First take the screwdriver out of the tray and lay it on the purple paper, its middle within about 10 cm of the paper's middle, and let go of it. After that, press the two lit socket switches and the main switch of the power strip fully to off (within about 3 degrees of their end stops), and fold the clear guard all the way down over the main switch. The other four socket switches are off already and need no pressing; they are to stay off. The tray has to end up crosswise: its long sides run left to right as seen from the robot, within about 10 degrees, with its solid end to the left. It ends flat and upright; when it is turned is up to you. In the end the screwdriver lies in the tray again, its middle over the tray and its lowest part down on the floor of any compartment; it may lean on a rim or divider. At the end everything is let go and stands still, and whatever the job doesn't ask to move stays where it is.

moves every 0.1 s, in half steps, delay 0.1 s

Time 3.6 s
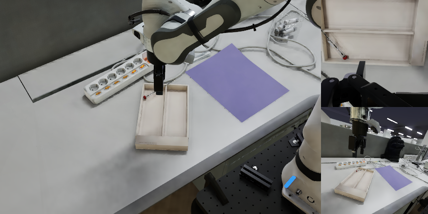C551 R500730457500600500495500400088e588603403

R498502500
R500500498
hold
R501498496
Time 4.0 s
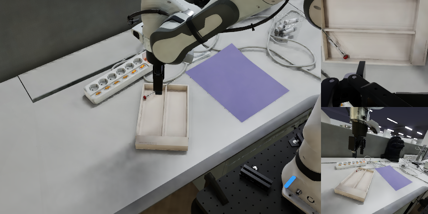C551 R500731457500600500495500400088e587603404

R503498496
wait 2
R502498498
hold
R494512515501492496460
R485526532501482492460
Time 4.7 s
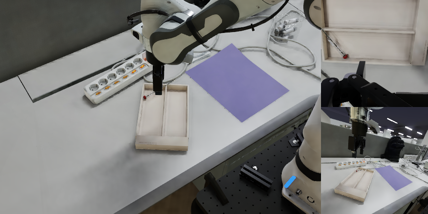C551 R500731457500600500496500400088e586604404

R473542553502472488460
R461558565500466484462
R457560563500468486477
R453566566500468486486
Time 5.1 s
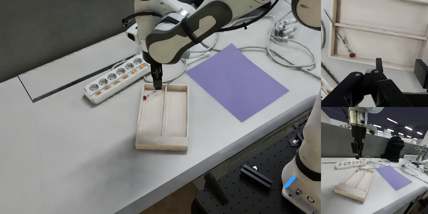C551 R498735464505600503509503400042e582607409

R453566566500466484500
R455556560500468484500
R455556562500466484500
R453556566500464484500
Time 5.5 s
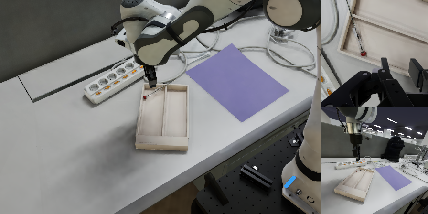C551 R493744473512599506527503404033e572614418

R458550559500468486500
R465554550500474488500
R472552541499480490500
R479548533499484492500
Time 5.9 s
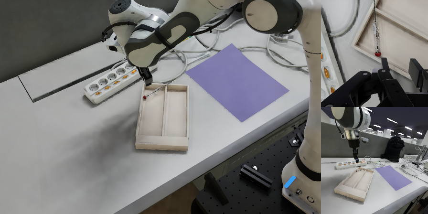C551 R488751482518598510542501409033e565622424

R484540526499486494500
R489534519499492496500
R492528513
R495524509
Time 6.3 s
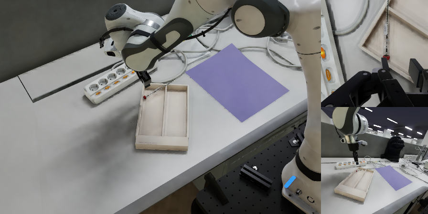C551 R487757485520597511547500412033e561628427

R495522507
R495522507
R495522507
R493522507
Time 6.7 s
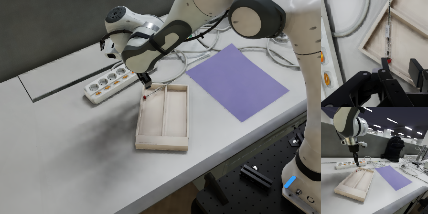C551 R487760486521597511547499412033e560630428

R491518505
R489514505
R489510505
R489506505
